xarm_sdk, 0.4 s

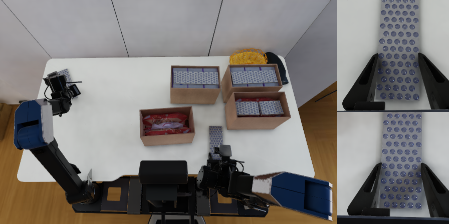R 151 -198 12, 72 0 -70, -1 -100 0, 56. L 441 475 12, 62 35 -70, 50 -87 0, 56. Camera -12 -16 861, 38 2 -92, 2 -100 -2
right.set_servo_cartesian([151.3, -198.2, 11.7, -179.9, -45.9, -0.4])
right.set_gripper_position(485)
left.set_servo_cartesian([440.7, 474.7, 11.6, 179.7, -45.7, 30.1])
left.set_gripper_position(489)

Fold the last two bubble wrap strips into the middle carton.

right.set_servo_cartesian([149.9, -198.5, 30.6, -180.4, -44.9, 0.0])
right.set_gripper_position(415)
left.set_servo_cartesian([439.7, 472.7, 39.3, 179.7, -44.8, 29.9])
left.set_gripper_position(410)
